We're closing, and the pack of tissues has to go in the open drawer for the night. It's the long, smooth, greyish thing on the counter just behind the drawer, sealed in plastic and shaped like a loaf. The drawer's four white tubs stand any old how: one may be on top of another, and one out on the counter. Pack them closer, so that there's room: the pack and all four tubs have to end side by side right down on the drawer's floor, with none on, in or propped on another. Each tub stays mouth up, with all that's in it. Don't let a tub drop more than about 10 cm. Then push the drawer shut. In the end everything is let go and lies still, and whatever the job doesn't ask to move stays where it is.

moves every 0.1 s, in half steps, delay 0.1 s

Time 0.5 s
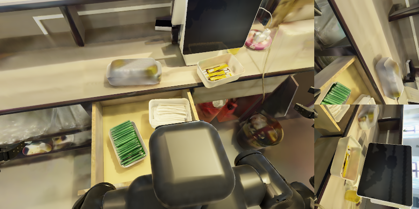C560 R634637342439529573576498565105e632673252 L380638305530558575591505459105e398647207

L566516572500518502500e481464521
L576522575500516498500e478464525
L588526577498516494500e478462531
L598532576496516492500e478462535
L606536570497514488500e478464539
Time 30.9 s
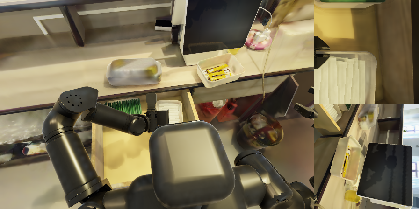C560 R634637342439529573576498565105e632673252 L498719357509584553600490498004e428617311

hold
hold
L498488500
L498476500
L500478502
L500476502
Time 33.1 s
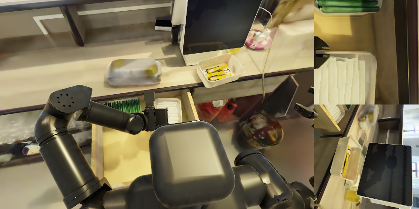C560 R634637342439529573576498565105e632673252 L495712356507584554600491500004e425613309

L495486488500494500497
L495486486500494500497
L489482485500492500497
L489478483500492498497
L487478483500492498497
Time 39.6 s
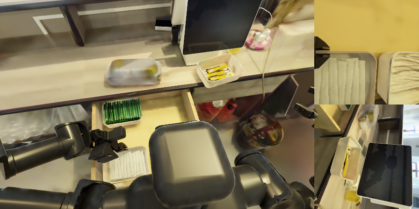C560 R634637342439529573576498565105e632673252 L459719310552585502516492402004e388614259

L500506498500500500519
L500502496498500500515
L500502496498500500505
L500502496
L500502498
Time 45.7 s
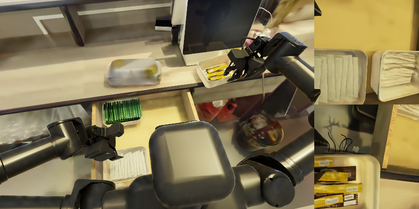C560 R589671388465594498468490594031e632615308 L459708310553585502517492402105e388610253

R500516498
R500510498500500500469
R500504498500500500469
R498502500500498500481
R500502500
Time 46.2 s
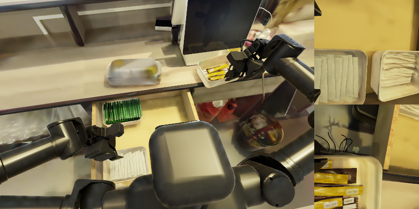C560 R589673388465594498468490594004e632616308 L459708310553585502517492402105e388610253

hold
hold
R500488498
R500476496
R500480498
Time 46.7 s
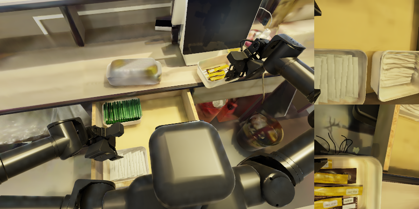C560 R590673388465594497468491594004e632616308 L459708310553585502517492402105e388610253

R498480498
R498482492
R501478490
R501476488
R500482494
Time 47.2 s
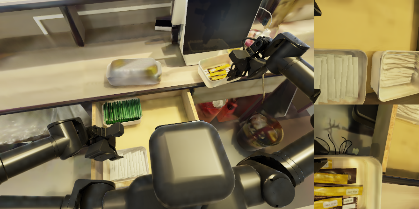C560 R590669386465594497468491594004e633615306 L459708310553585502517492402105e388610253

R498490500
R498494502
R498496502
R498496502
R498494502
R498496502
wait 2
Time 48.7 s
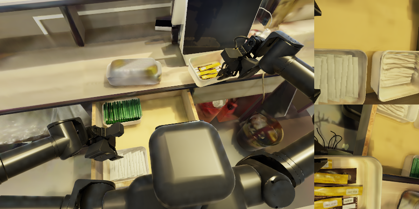C560 R572664382458591498466486593004e633612306 L459708310553585502517492402105e388610253

R355484411497486510497e488468505
R368496394496486506497e486466503
R387506381494488502497e486464501
R413518373494490496497e488466499
R437526374494490492497e488468497
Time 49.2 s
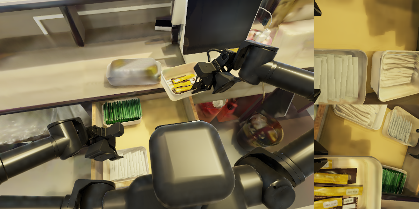C560 R539662358451587492459486590004e630604307 L459708310553585502517492402105e388610253

R461532383495490490497e488470497
R480532403497494488497e490474495
R494526426497496488497e492480498
R499516454498496492497e496488498
R501508482e500496498
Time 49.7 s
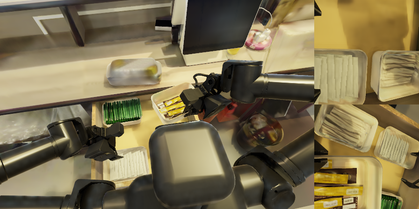C560 R531669334460590486453492588004e627598306 L459708310553585502517492402105e388610253

R500502496
hold
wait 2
R496506500e498500502
R486518501498502502497e487494511
R472538498496506502497e471484524
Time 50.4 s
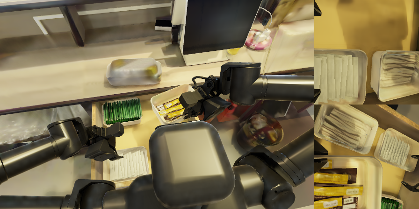C560 R530670333460591487453492588004e626597307 L459708310553585502517492402105e388610253

R460556500496508502497e452478537
R456570497494510500497e437476546
R458582500496516498497e425478550
R464590504498520496497e417482551
R472594506500520494497e413486549
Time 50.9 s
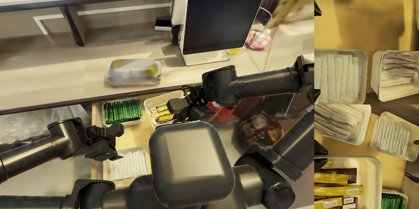C560 R519685334457590490464493593004e612592317 L459708310553585502517492402105e388610253

R481592511503520490497e411492545
R491586512505520490497e418498537
R497572514507518490497e430502530
R503556512507514490497e447504521
R502534508504508494497e467504512
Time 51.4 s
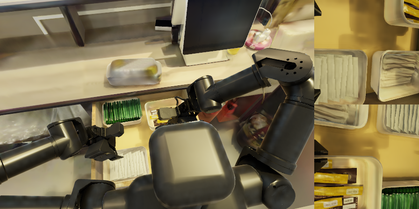C560 R515705337462593503480489597004e593590326 L459708310553585502517492402105e388610253

R502514502e486502505
R500504502
hold
hold
hold
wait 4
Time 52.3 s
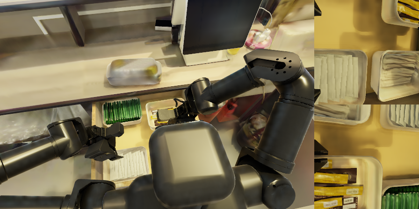C560 R515708338464593505483488598004e589590327 L459708310553585502517492402105e388610253

R499506510
R499512520
R498516526
R499518524
R499512516
R499512516
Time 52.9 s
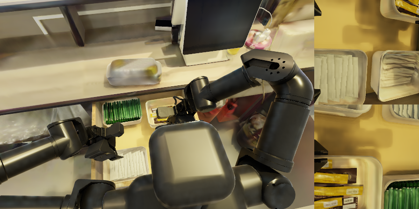C560 R515711343464593505483488598004e588593329 L459708310553585502517492402105e388610253

R499514520
R501516524
R499516524
R499510516
R499510516
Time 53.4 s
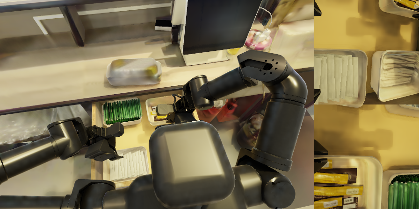C560 R515714348464593505483488598004e587596331 L459708310553585502517492402105e388610253

R499514520
R498516526
R498516526
R499512516
R501512516
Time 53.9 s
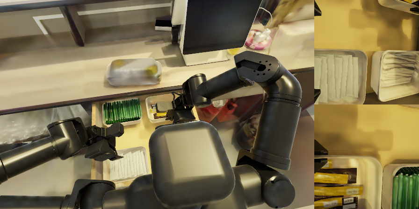C560 R514717353464593505483488598004e585599332 L459708310553585502517492402105e388610253

R501514520
R501518524
R499514516
R500512506
R500512502
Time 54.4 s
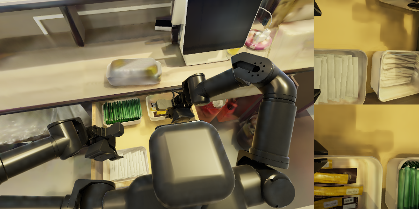C560 R514720358464593505483488598004e584602333 L459708310553585502517492402105e388610253

R500508500500500498521
R502504500500500498521
R502502500500500500516
R502500500500500500505
hold
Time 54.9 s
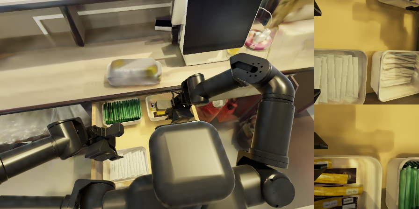C560 R514721358464593505483488598023e583602334 L459708310553585502517492402105e388610253

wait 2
R502490498
R502478498
R500468500
R498466500
R498474500
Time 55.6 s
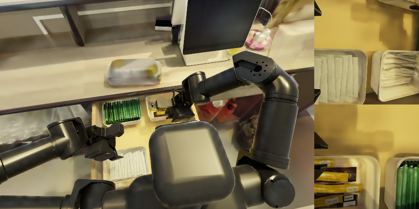C560 R514717358464593505483488598023e584600333 L459708310553585502517492402105e388610253

R500478492
R503476486
R501472484
R501472486
R501472484
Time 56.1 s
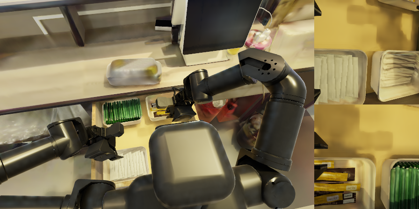C560 R515711356464593505483488598023e586595330 L459708310553585502517492402105e388610253

R501482490
R498492496
hold
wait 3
R500496500e504500498
R504486502498500502500e518500495
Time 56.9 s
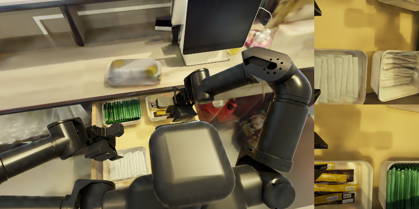C560 R515708354464593505483488598023e588593329 L459708310553585502517492402105e388610253

R508470504496496506500e539502490
R515456509493494510500e559504483
R523442511493494512500e574506476
R531432516495494512500e586512469
R541422516497494514500e595518460
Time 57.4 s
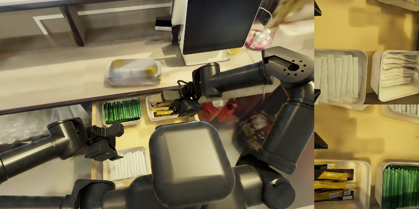C560 R519699355459591498479493597023e601594325 L459708310553585502517492402105e388610253

R555416519497494514500e601524450
R569412520499494512500e604534440
R581414521501498512500e600542432
R593416516503500510500e595550423
R603424512504502506500e587560419
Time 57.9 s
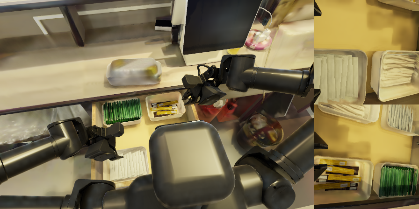C560 R537678359451587493474493596023e625603311 L459708310553585502517492402105e388610253

R610430506504506506500e577566416
R612440501504508506500e565568416
R611450493504510504500e553570419
R605460488502512502500e541570424
R595470484500514502500e528564432
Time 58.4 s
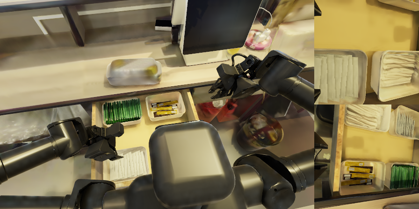C560 R565664358449586497479491597023e642619291 L459708310553585502517492402105e388610253

R585482479500514504500e520558439
R569488478498510502500e513552449
R549490483500508502500e506538466
R527492492e503522480
R510498497e500508492
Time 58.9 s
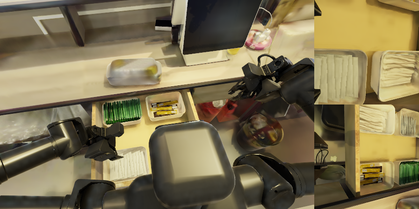C560 R583660353447585501488491599023e646631278 L459708310553585502517492402105e388610253

hold
hold
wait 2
L489496511502502502500e502494504
L465484544503506510500e511476521
L441460589507510518500e521454545
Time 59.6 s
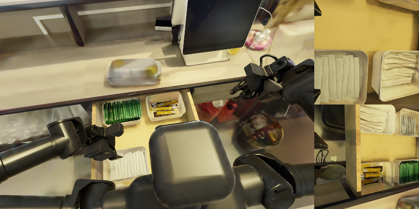C560 R584659353447585501488491599023e647632277 L457708311551586501516492402105e389608255

L434428628511516523500e536438564
L453400649511522523500e547434579
L489380658513526521500e559440588
L527372648513528515500e565450586
L555380621511526511500e564462576
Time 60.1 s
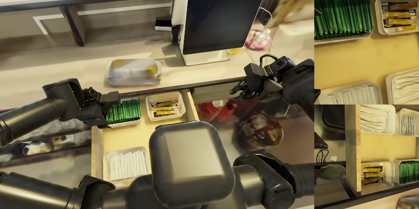C560 R584659353447585501488491599023e647632277 L448686343534594499498500400105e399594272

L561402590510522505500e553474557
L547438551506516500500e534486536
L519476521502506500500e513496513
L504496504
hold
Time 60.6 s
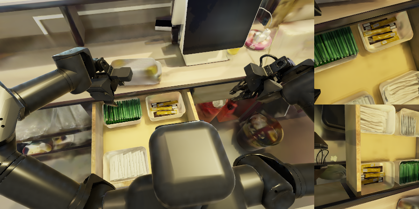C560 R584659353447585501488491599023e647632277 L458669358530595499483504401105e410589284

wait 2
L499496510502500502500e502502504
L500488536506500506500e513504521
L504478570509502513500e528510542
L512468599513500517500e540520560
L525460618515498515500e552530571
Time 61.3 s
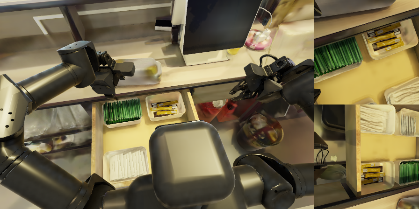C560 R584659353447585501488491599023e647632277 L457666368523597503482507402105e414591289

L541456621515494511500e560542576
L549462615512490503500e564554576
L556472601506486494500e566562572
L549488583503480490500e566566562
L544504563497478486500e561564550
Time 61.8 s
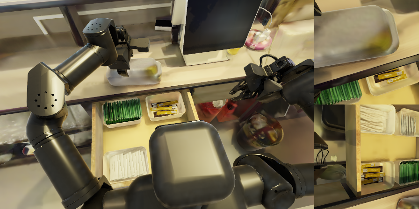C560 R584659353447585501488491599023e647632277 L468658395516598513489515402105e429602307

L534518542493480484500e552558537
L523522525493482486500e539546524
L511516513494488492500e523528513
L506506504496496496500e512510507
hold
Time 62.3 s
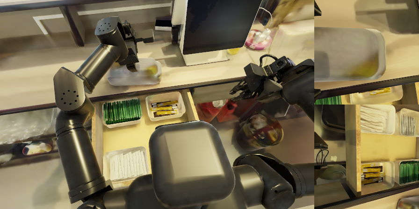C560 R584659353447585501488491599023e647632277 L474661403524597511504510401105e439613315

hold
hold
hold
L500512500
L500524500
L500524500
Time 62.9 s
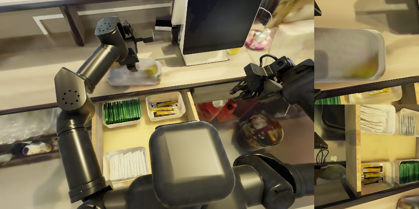C560 R584659353447585501488491599023e647632277 L474662403524596511505510401105e440614315

L498524500
L498526500
L498530500
L498530500
L498528500
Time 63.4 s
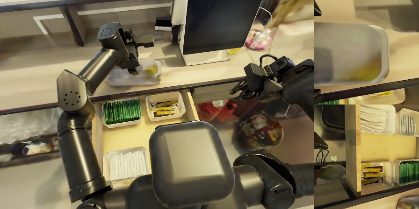C560 R584659353447585501488491599023e647632277 L475668403524596511505510401105e439617315

L498518498
L498512498
L498510500
L496510500500498500465
L496506500500498500465
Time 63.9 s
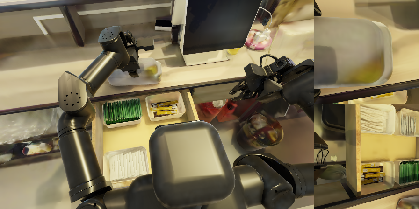C560 R584659353447585501488491599023e647632277 L475672403524596511504510401104e438619315

L498506500500498500470
L498506500498500500473
L498506500498500500474
L498506498500500500474
L498494498
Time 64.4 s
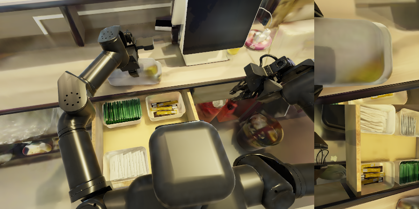C560 R584659353447585501488491599023e647632277 L474672403524596511505510401098e438618315

L500482498
L500470500
L500460504
L500456504
L500458504
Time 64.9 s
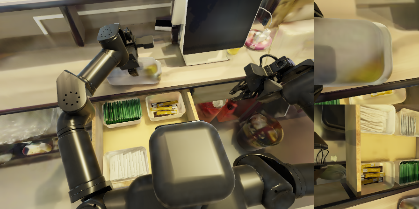C560 R584659353447585501488491599023e647632277 L474668403524597510505509401097e439617315

L502462504
L504472504
L504482504
L504488502
L502488502
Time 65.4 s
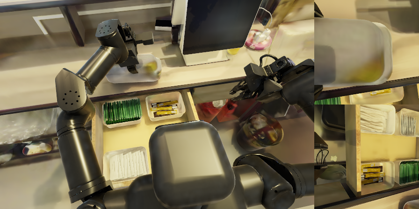C560 R584659353447585501488491599023e647632277 L474664403524597510505509401097e439615315

L502488502
L502488502
L502490502
L500494502
hold
hold
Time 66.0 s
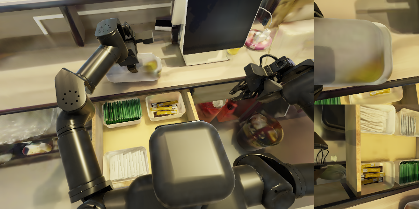C560 R584659353447585501488491599023e647632277 L474663403524596511505510401097e439614315

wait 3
L504498500e500498500
L516494499502498496490e496494498
L532488496507498490490e486490493
L543484491509500486490e477486489
L551480481509500483490e473482486
L560478471507498482490e469478484
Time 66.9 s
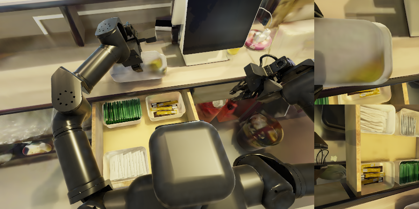C560 R584659353447585501488491599023e647632277 L482660402532593516507515401097e437612314

L561482458505496484490e467476480
L562486442503496484490e463474478
L555494425501496488490e459474474
L545504411498494494490e460474470
L534516394496494498490e460474468
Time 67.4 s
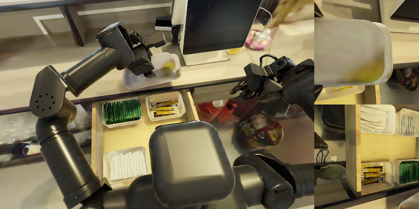C560 R584659353447585501488491599023e647632277 L497656389545587522515517403097e428606308

L519524381494496504490e458476465
L501534374491496510490e460478466
L490540369491498514490e462480466
L476544366493500518490e464482464
L464544372493502520490e468486466
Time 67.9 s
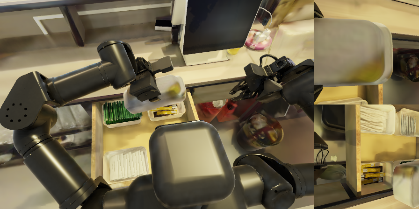C560 R584659353447585501488491599023e647632277 L500663359539590519519512403097e418600300

L457542381495502522490e472488470
L456538397497504520490e477490475
L459530413497504518490e481492477
L464524438497502514490e487496483
L476514465497502510490e492498492
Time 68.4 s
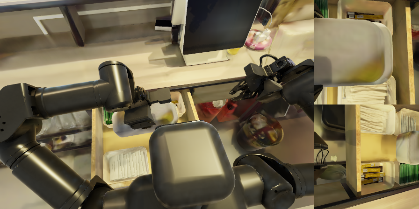C560 R584659353447585501488491599023e647632277 L490671333525596515515511402097e412597293

L489508487e496500496
L496504498
L498502498
L498502498
L498504498
L498504498
hold
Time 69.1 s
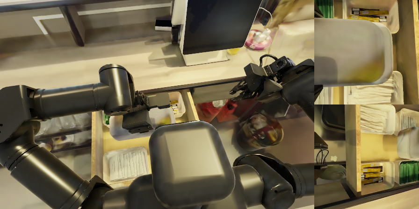C560 R584659353447585501488491599023e647632277 L488672330522597514515511402097e412598293

hold
L498516506e496514504
L495556518e493546520
L494604528500498498490e490586531
L495638522e488614533
L498650506e492624526
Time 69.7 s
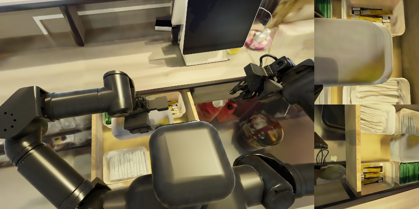C560 R584659353447585501488491599023e647632277 L487686334521596516515513402096e411607296

L500634494e495610514
L503588488e498572504
L502536494e498530500
L502506502
L502498504
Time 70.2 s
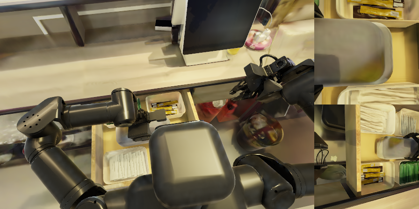C560 R584659353447585501488491599023e647632277 L487709334522597514515510402096e410627300

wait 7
L500512500
L500524500
L498526498500498502490
L498526496
L500528496502500502490
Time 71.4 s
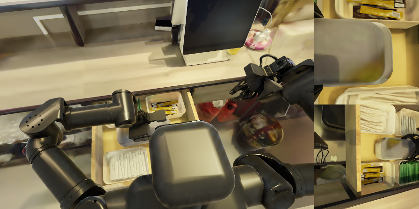C560 R584659353447585501488491599023e647632277 L487712334522596515516511402096e410629300

L498524496
L500520494e506496504
L500518498e506494506
L498516498
L498514500
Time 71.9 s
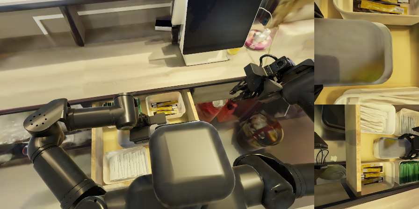C560 R584659353447585501488491599023e647632277 L487718334522596516517512402096e411630300

L500510500500502502514
L500506498500502502510
L500502498500500500508
hold
L500502496
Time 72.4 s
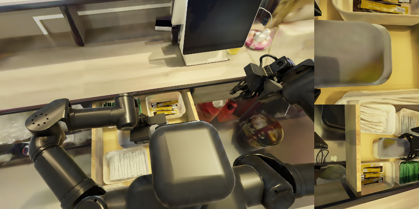C560 R584659353447585501488491599023e647632277 L487719335521596516516513402105e411631301

L500504496
L498502496
L500490498
L500478498
L500468502
L498466502
L498468502
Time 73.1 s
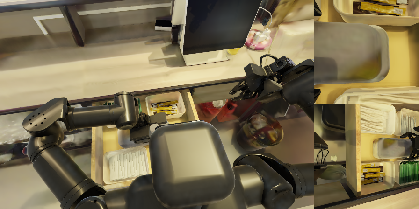C560 R584659353447585501488491599023e647632277 L487715334521596516516512402105e411629300

L498468502
L500468502
L500472502
L500472502500500502460e502470500
L498470500500500502460e502466498
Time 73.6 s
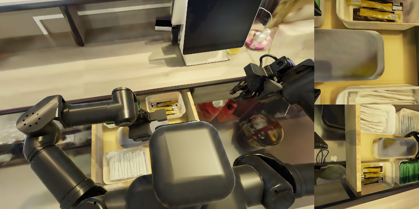C560 R584659353447585501488491599023e647632277 L487708334521597515516512402102e411624300

L498476504502500500460
L498478502500500500460
L500474498500500500460
L500468502502500500460
L500478502500500500462
